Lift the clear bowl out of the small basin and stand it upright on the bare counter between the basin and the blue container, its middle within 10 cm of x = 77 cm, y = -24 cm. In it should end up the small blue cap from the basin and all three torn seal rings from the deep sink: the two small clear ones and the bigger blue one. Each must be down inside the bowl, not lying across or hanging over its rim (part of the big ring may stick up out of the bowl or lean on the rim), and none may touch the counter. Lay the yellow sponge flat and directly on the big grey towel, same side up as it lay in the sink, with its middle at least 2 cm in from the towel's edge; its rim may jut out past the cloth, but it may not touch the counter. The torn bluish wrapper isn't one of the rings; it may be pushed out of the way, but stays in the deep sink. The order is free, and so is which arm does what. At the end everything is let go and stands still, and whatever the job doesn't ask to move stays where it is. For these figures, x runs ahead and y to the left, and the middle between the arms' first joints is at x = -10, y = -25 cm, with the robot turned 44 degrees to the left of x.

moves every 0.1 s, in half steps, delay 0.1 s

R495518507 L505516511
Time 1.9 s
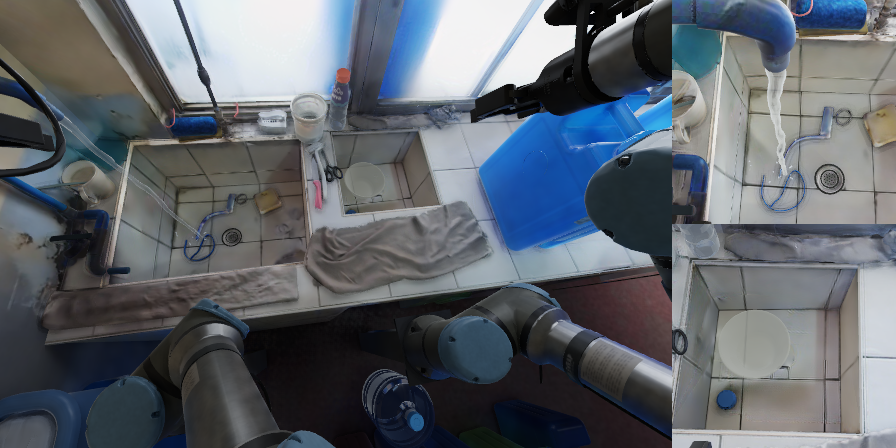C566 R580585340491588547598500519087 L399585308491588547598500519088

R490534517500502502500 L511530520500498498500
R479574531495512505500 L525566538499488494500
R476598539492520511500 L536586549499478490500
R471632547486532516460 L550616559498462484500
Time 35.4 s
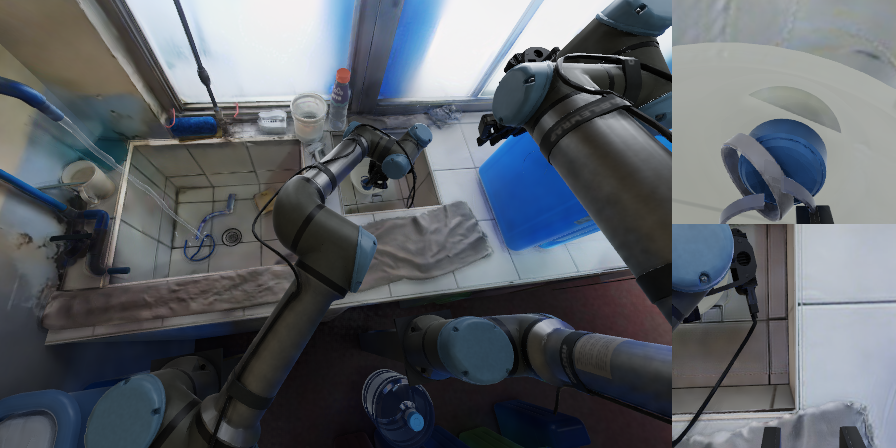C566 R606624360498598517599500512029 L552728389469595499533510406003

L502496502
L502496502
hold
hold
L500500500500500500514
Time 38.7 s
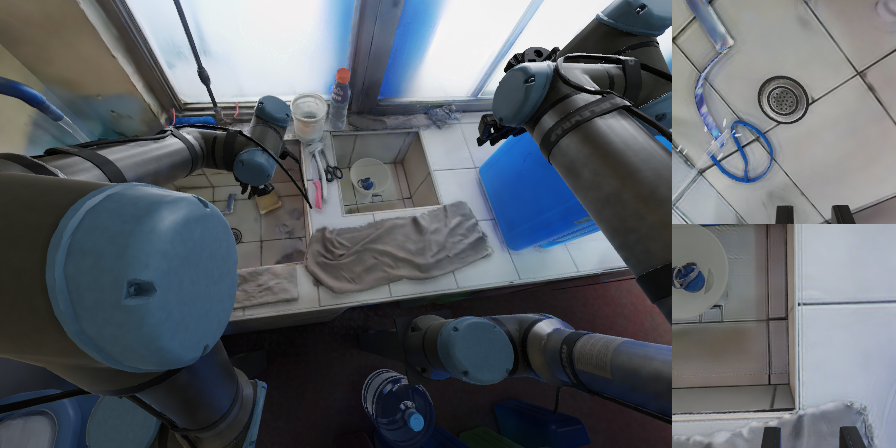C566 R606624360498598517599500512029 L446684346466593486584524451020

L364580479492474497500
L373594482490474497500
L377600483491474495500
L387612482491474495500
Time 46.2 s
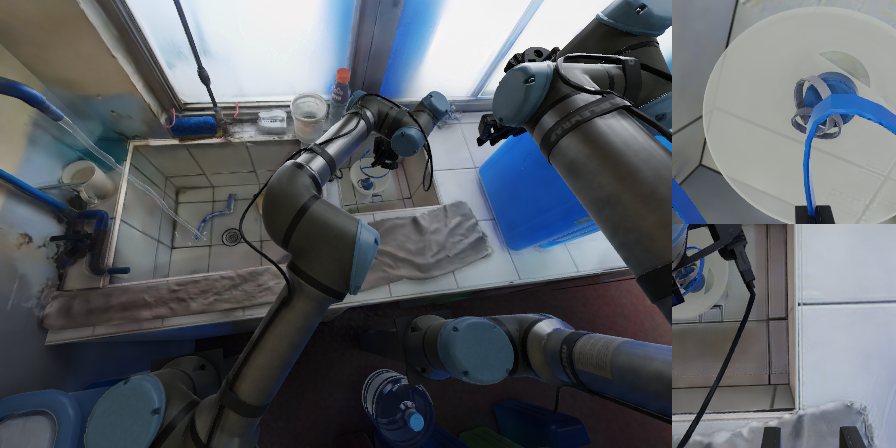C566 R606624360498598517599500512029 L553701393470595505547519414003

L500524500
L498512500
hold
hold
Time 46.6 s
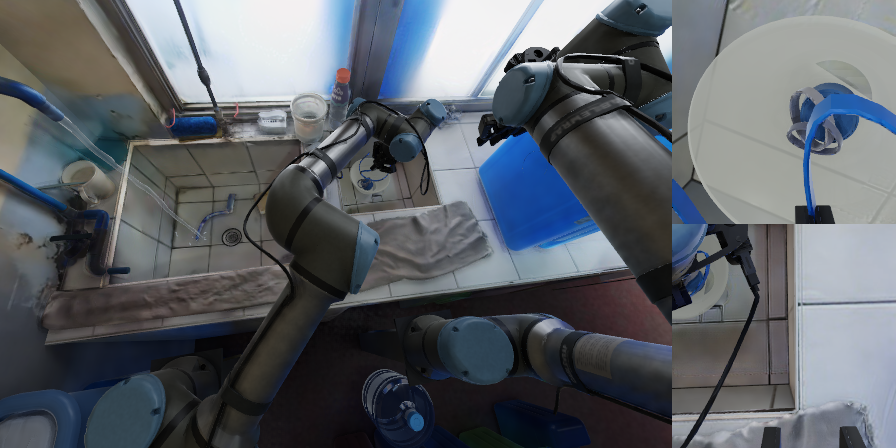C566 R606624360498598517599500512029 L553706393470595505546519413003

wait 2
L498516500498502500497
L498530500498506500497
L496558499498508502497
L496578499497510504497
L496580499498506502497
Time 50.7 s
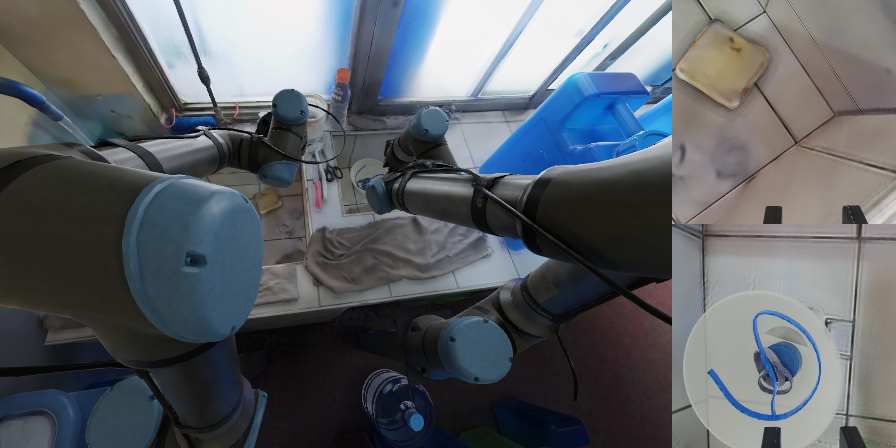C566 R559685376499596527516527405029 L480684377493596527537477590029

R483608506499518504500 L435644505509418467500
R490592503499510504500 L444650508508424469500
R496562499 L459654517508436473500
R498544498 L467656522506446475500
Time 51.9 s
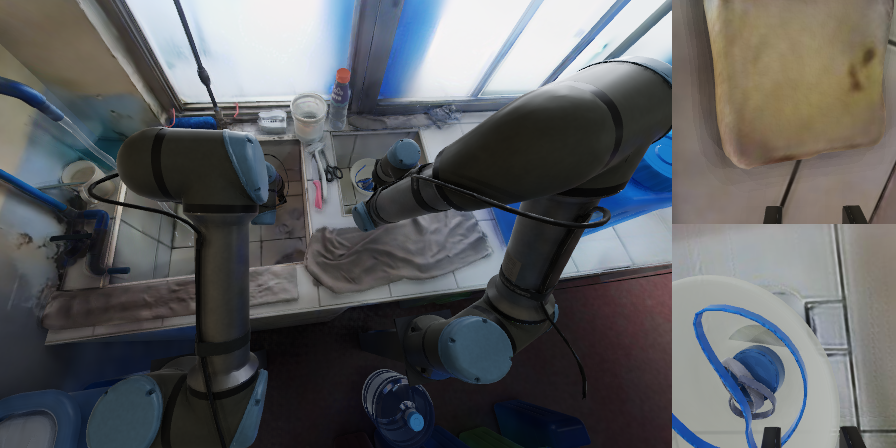C566 R555708377499596527502527404029 L463748387501594533454471584029

hold
hold
R507510495500492500500 L501518508500496500500
R511522491500482500500 L500536518
R513544494500482500500 L498560526500494500500
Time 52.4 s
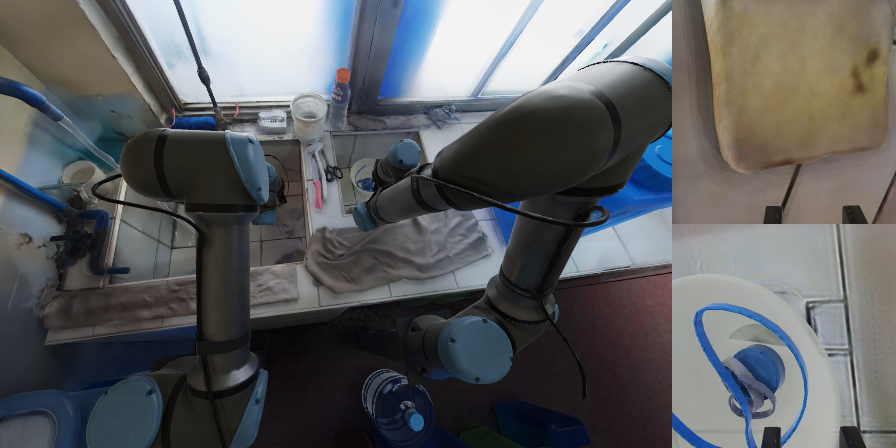C566 R555709377498596527505527404029 L463750388501594533453471583029

R508558499500488500500 L498566526
R504554503 L492552515
R501540504 L486532502
R499526506 L474512496500486500500
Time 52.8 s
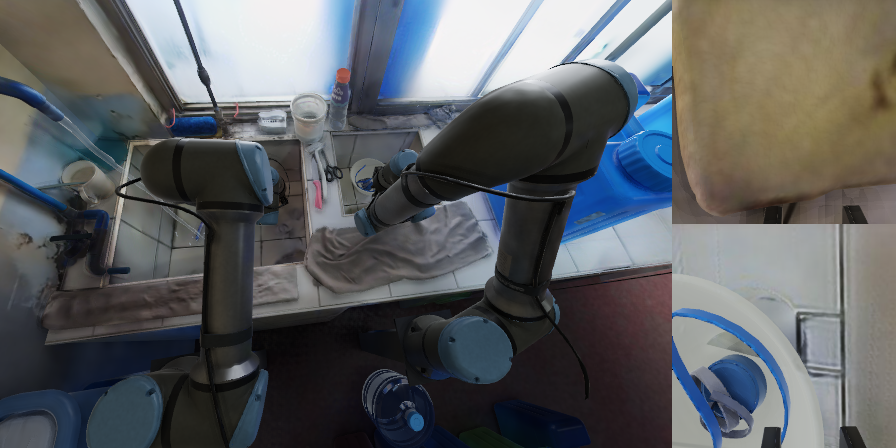C566 R557718377496596527512527405029 L462760392501594533451471582029

R499524504 L470506498498472500500
R500512502500500500470 L456502496494450497500
R500506500500500500470 L446502495493440495500
R500500502500500500470 L439500490491432491500
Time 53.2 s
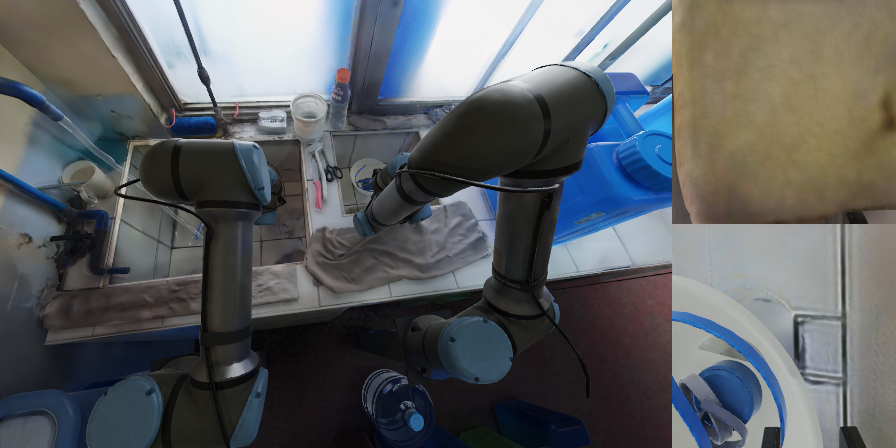C566 R557722377496596527512527405022 L456762391495595531435474571029

R500500502500500500485 L439500486491432489500
R500500500500500500495 L500500500500500500500
R500500500500500500495
R500500500500500500495 L529498506503534506500
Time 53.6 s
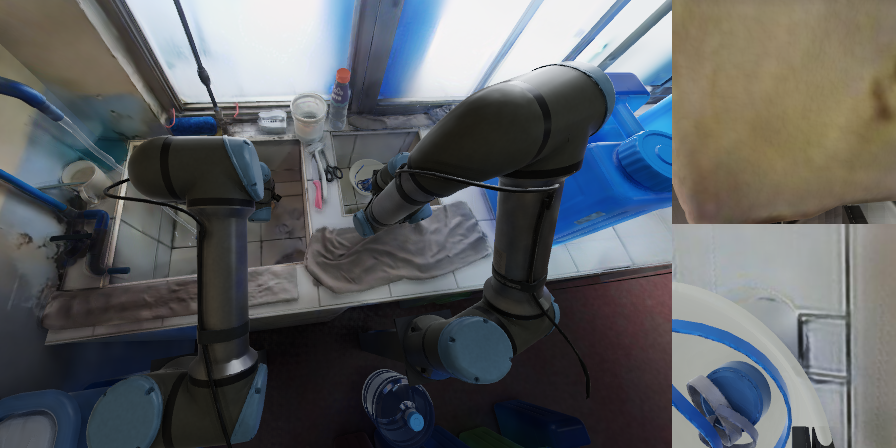C566 R556722378496596527512528405004 L450762390491596526419478555030

hold
R502502498
R503502496
R503502496
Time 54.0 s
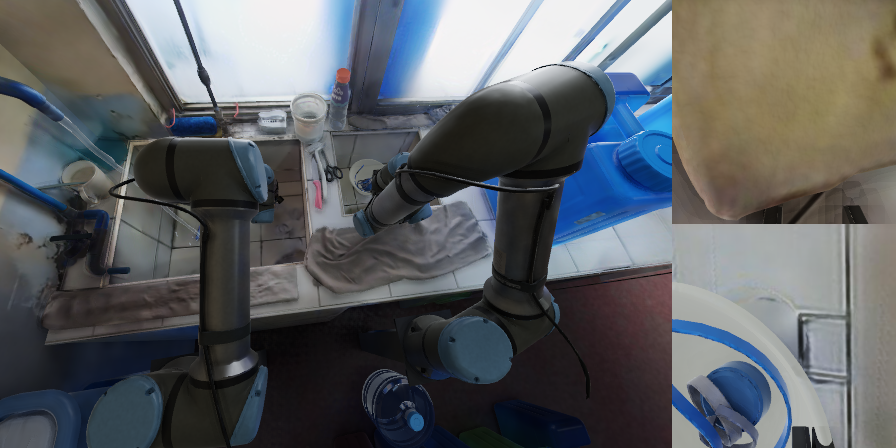C566 R556722378496596527512528405004 L452762390492596528424476561030

hold
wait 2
R502486498 L496496499500492498500
R502472498 L492490497499484496500
R503442496502502498495 L489490494497476495500
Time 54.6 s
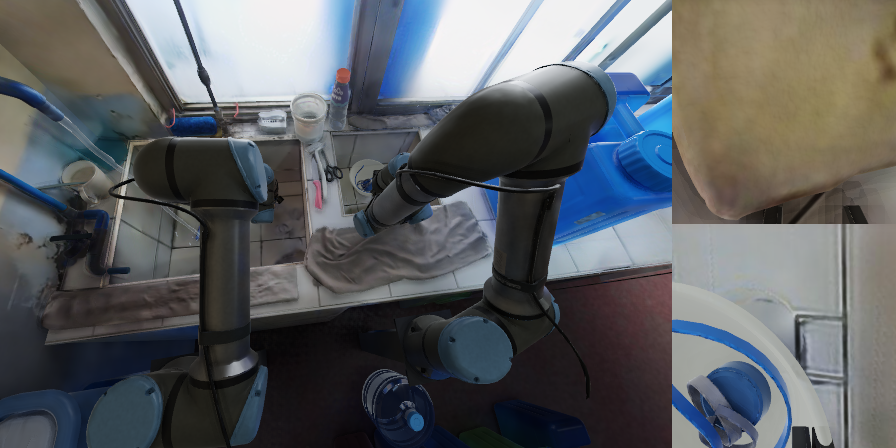C566 R557721377496596527512527405004 L452762390492596527423477559029

R502422498504502499500 L487494494495476495500
R504392499506506501500 L483498492495476495500
R506380501508506501500 L481496493497478495500
R514368502508512501497 L477496489499472496500
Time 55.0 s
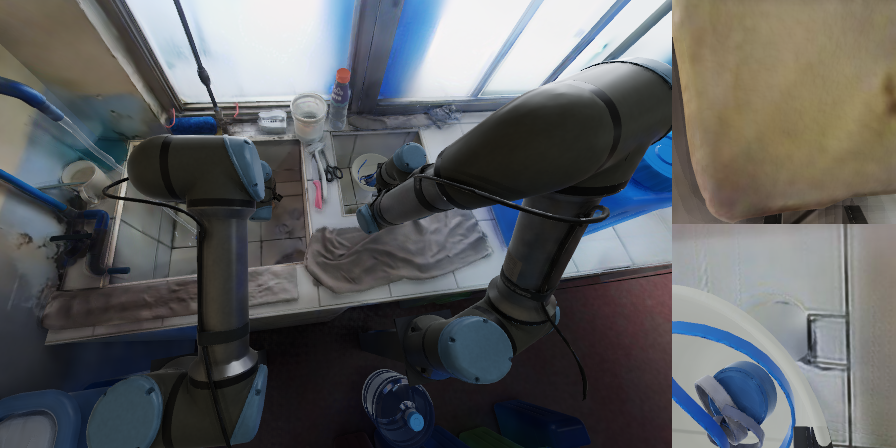C566 R558706376497596529510529405003 L449761389492597523414481547029

R520366505506514501497 L474498484499468496500
R529366508506518501497 L465498475497456492500
R537368513506520501497 L460496468495450489500
R554378520506526501497 L461496460496444485500
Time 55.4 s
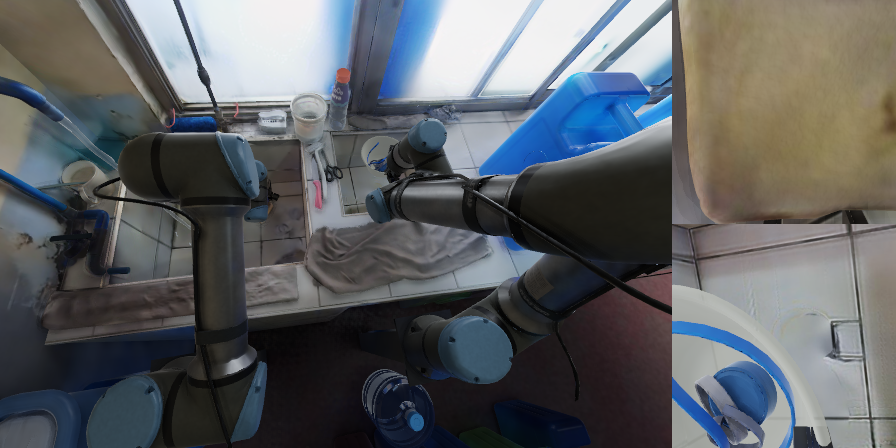C566 R562683377500595532501532405003 L444761385491598519405486527029

R565382523506530501497 L464494457497444481500
R589404530504532501497 L474496442497450481500
R600420534504534501497 L481496431494458483500
R618450540502536500497 L497498419489478490500
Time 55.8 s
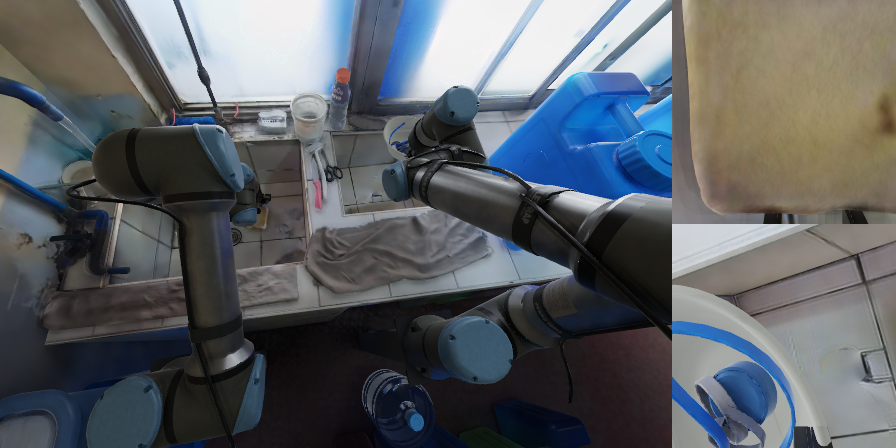C566 R575664381506594534484534408003 L438760376496599514400497494029

R620464541502538500497 L503498418485490494500
R622488541502536500497 L510500415480500497500
R616500540502536500497 L510500415476500497500
R594524535502530500497 L510500413474500498500
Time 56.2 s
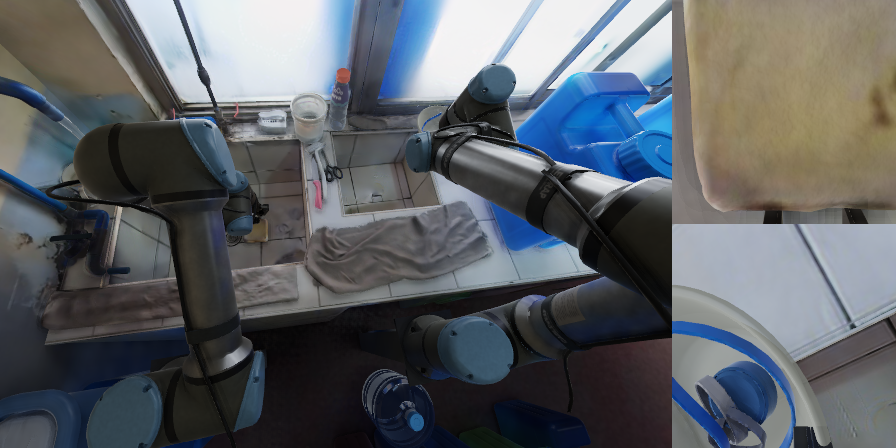C566 R597659388514594532463535414003 L439760360500600503401500487029

R575536530502526500497 L510500415474500498500
R542550518500516500497 L510500415474500498500
R524550513500512500497 L512500415474500496500
R507542507 L510500415476500497500
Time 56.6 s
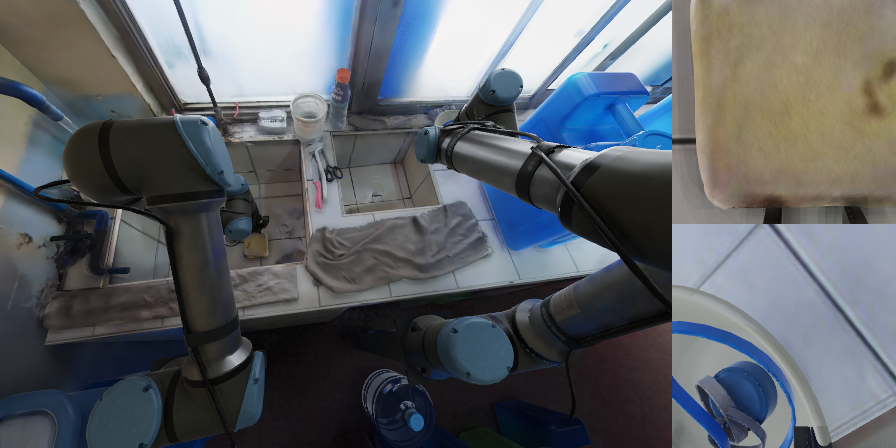C566 R609666392519594530451535420003 L441760344501599486401499487029

R505532505 L510502415478500497500
R502520502 L510502417482500498500
R500518502 L510500417486500498500
R500508500 L508500428490500499500
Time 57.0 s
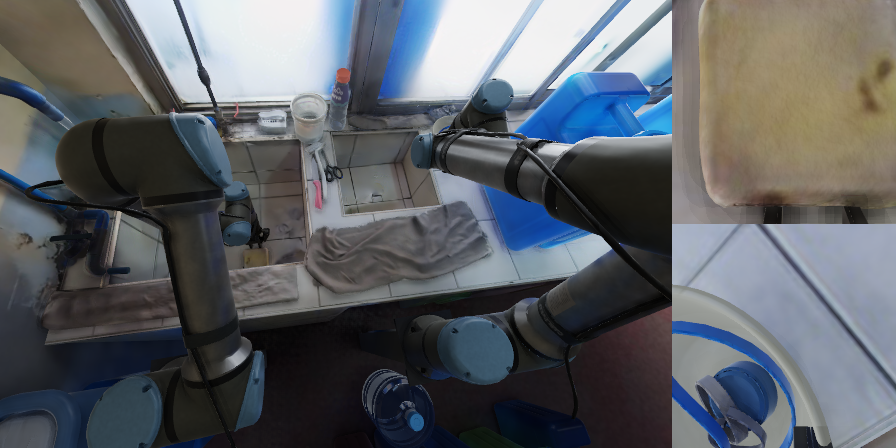C566 R610672393519594529449535421003 L443761328503596473401500487029

L506500440494500501500
L503500460
L502498470
L502498488
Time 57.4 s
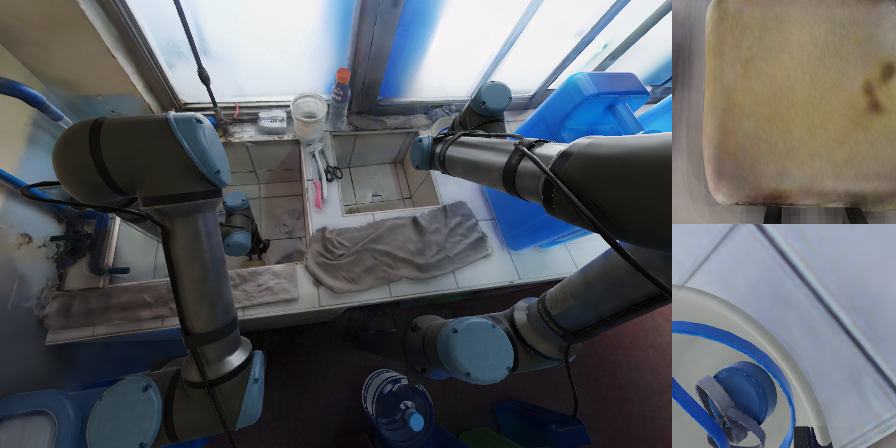C566 R610673393519594529449535421003 L444761318503595469401499487029

L501498496
hold
hold
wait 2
R500500502502500500521 L499494508499510496514
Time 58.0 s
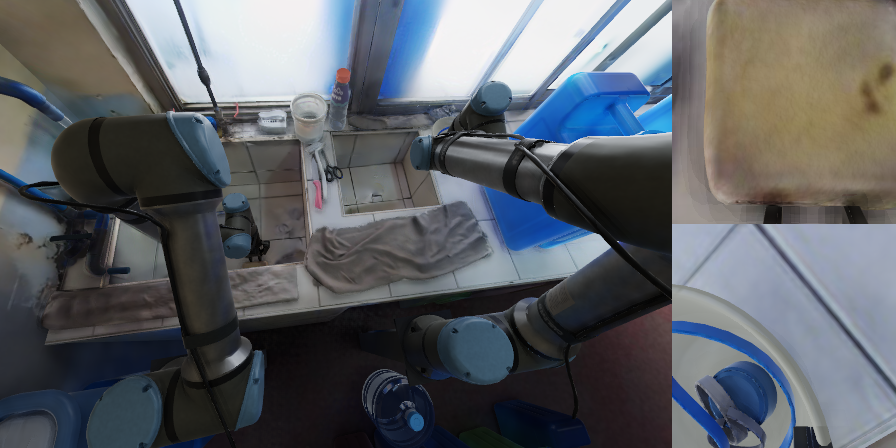C566 R610673393519594529449535421003 L444760317503595469401499487029

R500502502500500500521 L498488514495520491514
R500500500500500500521 L497482520490540483514
R500502500500500500510 L498480518487552478500
R497484495 L499480510484568470500
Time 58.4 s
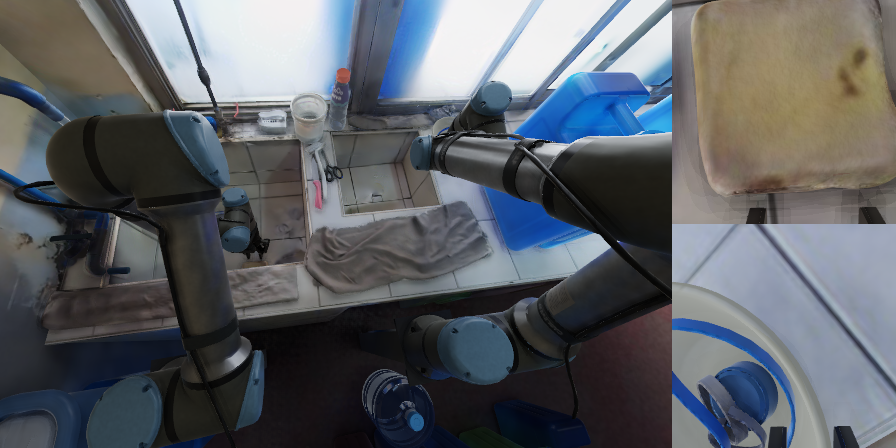C566 R610673393519594529449535421024 L444758319504593465400506503044

R493468491 L500484502483576463500
R488434482 L501488494484580457500
R487416480 L501490490484578455500
R487396480 L502496482482574453500
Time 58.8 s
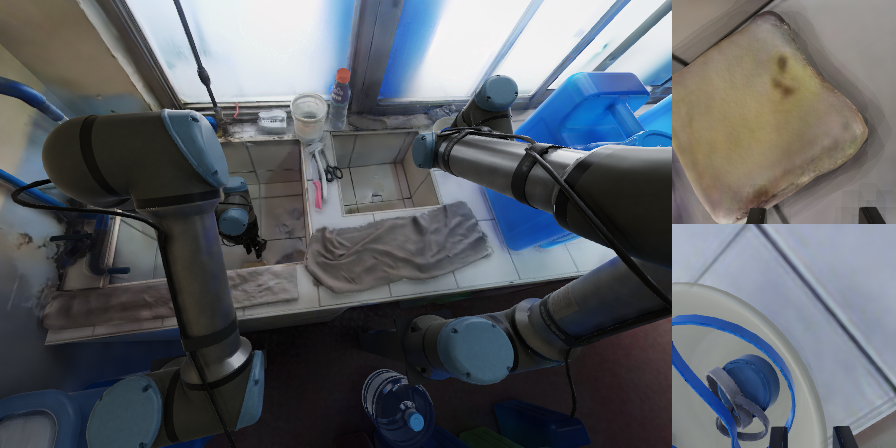C566 R609665391519594530449535422023 L444755319506588453417531546044

R486394482 L503500480483574451500
R490404484 L503504478485568451500
R491416489 L503504478486562452500
R495442493 L503508478487548460500
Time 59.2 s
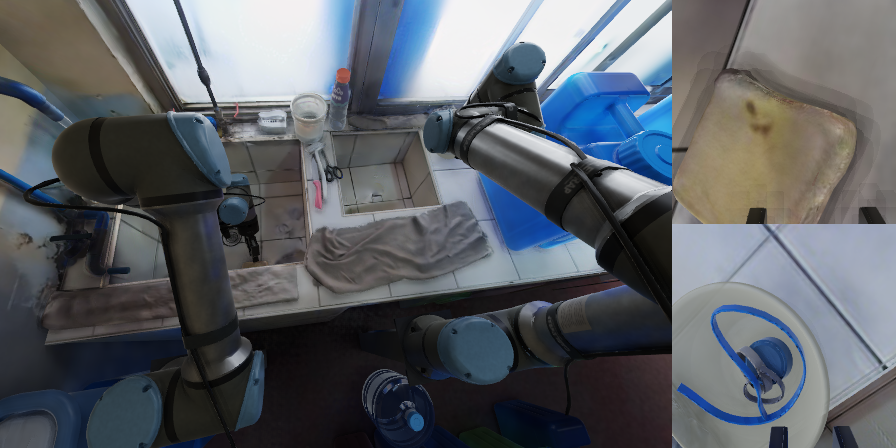C566 R607647387519593530449535422023 L444755316508580441458556571044

R495456495 L503512478489540466500
R496482497 L501516478493526479500
R498490500 L503518480496518485500
L502512488499506494500
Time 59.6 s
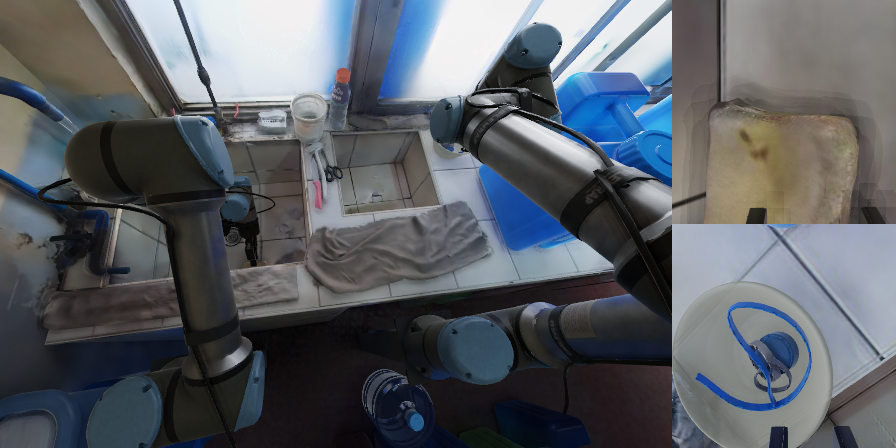C566 R606640386519593530449536422023 L445756313508575434488566574044

L501508492
L501502496
L501502496
L501502496
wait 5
L501506494
L504510488
L505510478
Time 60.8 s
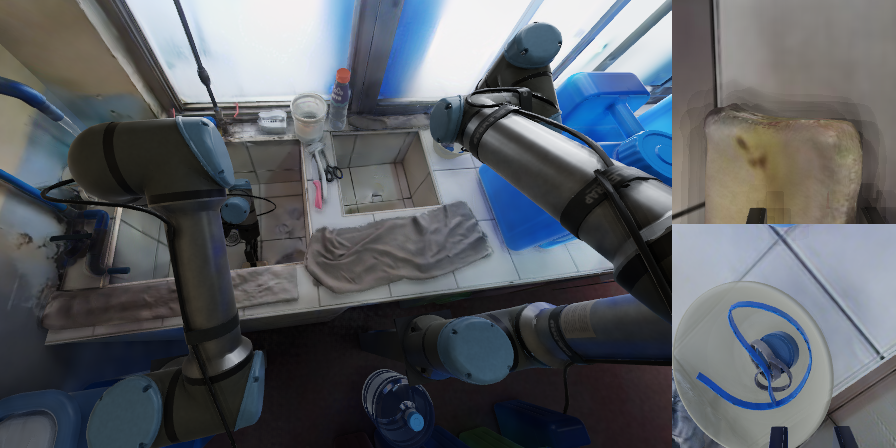C566 R606640387519593530449536422023 L445758311508575434490567574044

L508504475
L508500475
L500500500
hold
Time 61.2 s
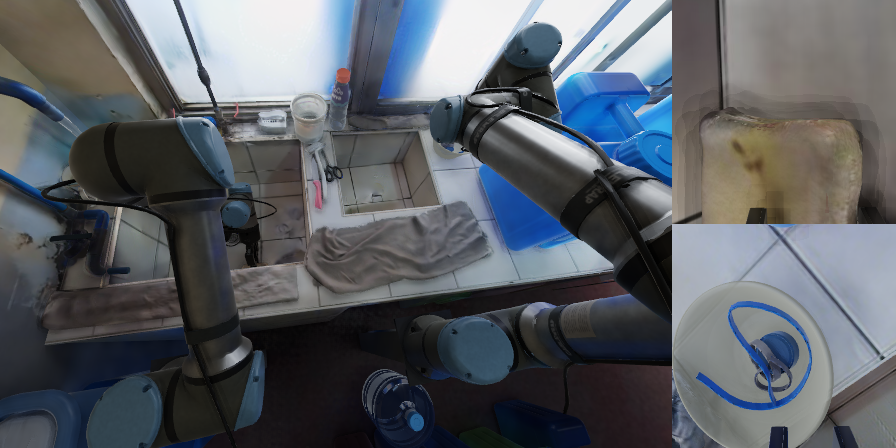C566 R606640387519593530449536422023 L446759307509574434490567574043

L495500524
L495498520
L496500514
hold
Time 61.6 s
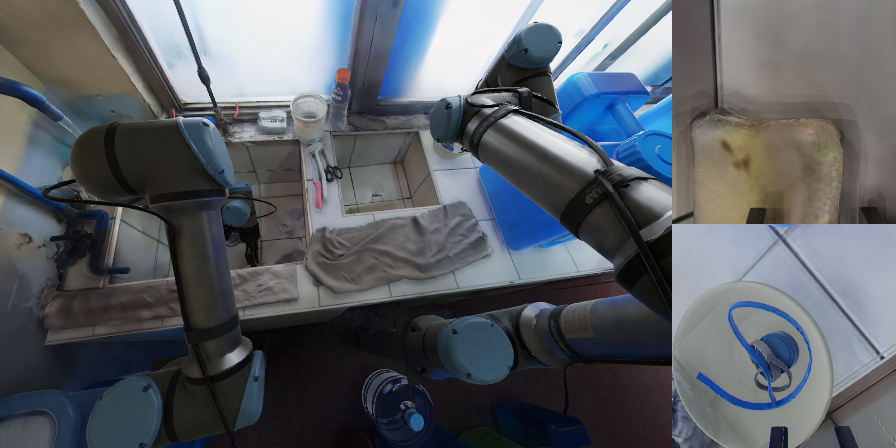C566 R606640387519593530449536422023 L445759309509575434490567574043

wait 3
L500494498
L503490496498502500500
L503492492
L503496492
L503498496
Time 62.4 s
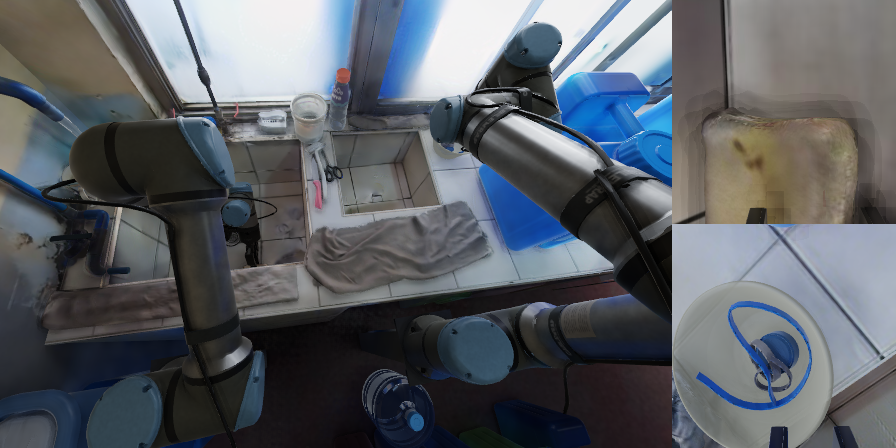C566 R606640387519593530449536422023 L446758308508574433491568573043

hold
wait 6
L501502494
L502502488
L502502486
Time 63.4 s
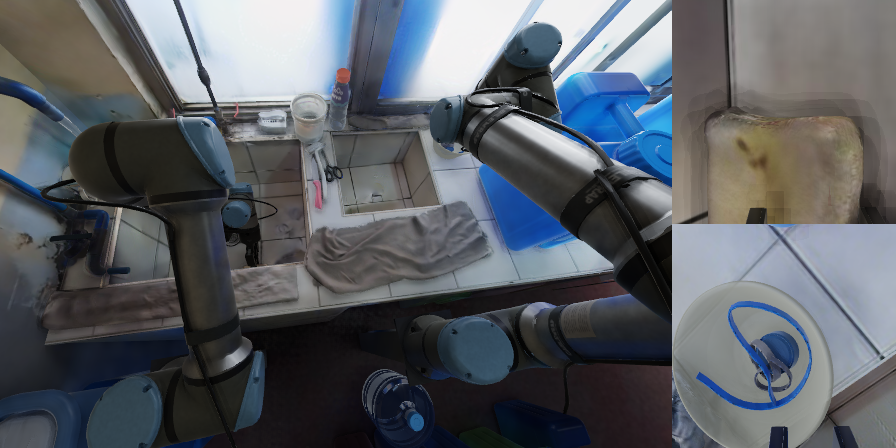C566 R606640387519593530449536422023 L446758307508574433491567573043

L502502488
L501500494
hold
L498492500
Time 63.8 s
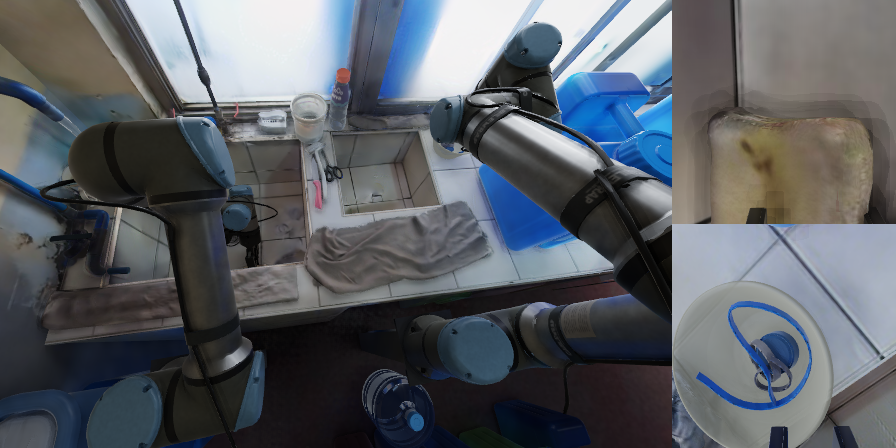C566 R606640387519593530449536422023 L446758305508574433491567573044

L498484500
L498478500501504494500
L496478499501510490500
L496478499502518484500
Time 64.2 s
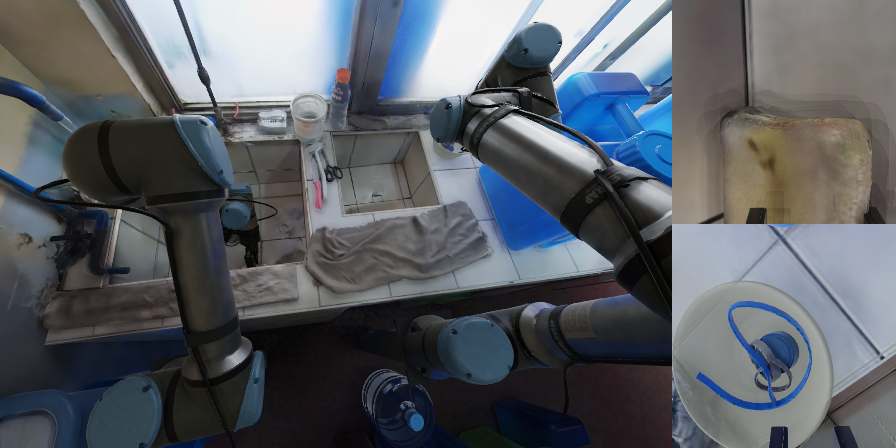C566 R606640387519593530449536422023 L446755305508574433493567574044

L494478499503522480500
L492476497504524470500
L493474493505522464500
L498470486508500459500
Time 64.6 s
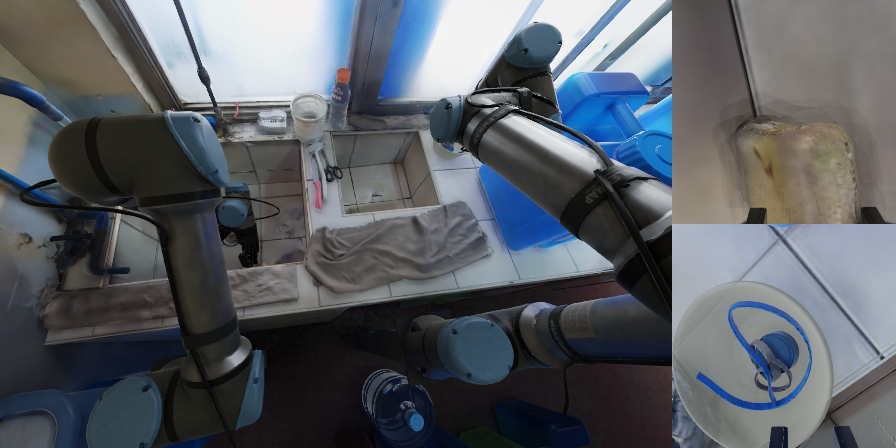C566 R606640387519593530449536422023 L445751305510574434513565575044

L501470480506478458500
L503472476505466460500
L505476476505468464500
L504488482503478476500
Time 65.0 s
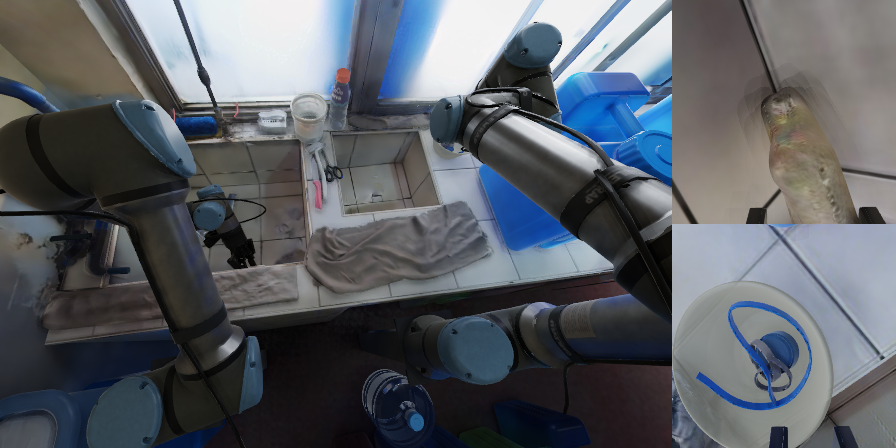C566 R606640387519593530449536422023 L446746301537571440520558579044

L501500490502486484500
L501512496498496500500
L501516496495500509500
L501516496491502521500
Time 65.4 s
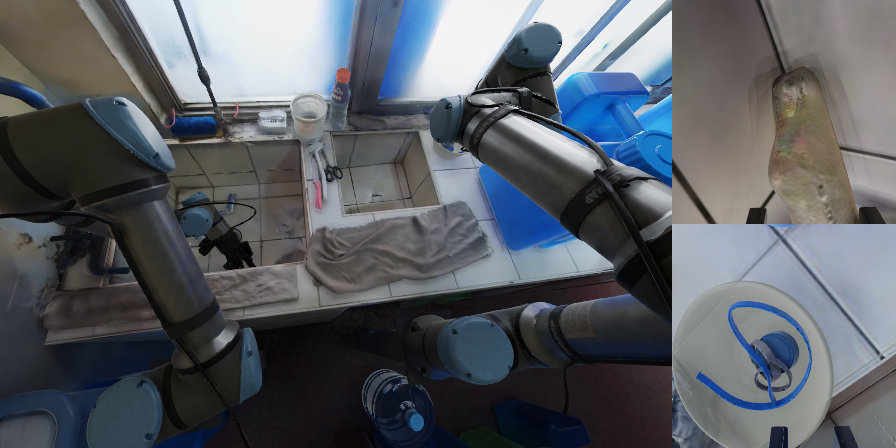C566 R606640387519593530449536422023 L446745300547568444517555581044

L501512496490504527500
L503512492489504535500
L503512492490504541500
L503512492490504545500
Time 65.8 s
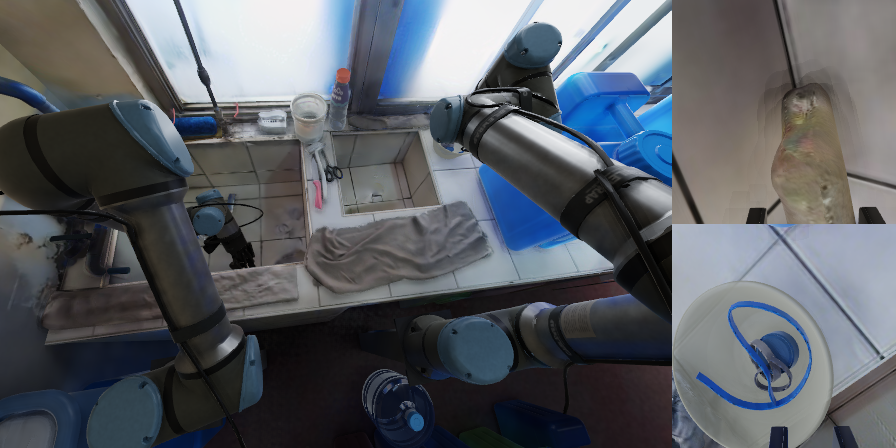C566 R606640387519593530449536422023 L447748299532572438508563577044

L503510492491504547500
L503506494493504537500
L503506494496504526500
L500508502496502512460
